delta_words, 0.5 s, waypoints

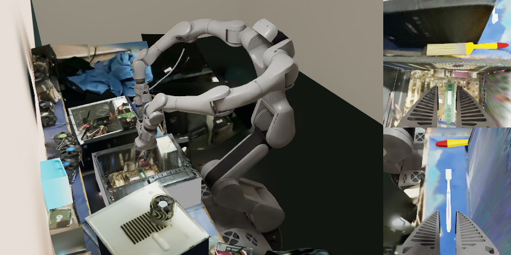R -264 1292 1942, 9 97 -22, -93 0 -38, 37. L -253 1242 1535, -26 95 20, 88 15 46, 41. Camera 1343, 0 56 83, 100 0 0

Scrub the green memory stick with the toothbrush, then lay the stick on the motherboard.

R left 5 up 105 away 6 tipaway 0 open 1 L right 2 up 131 near 3 ccw 1 tipleft 1 open 5
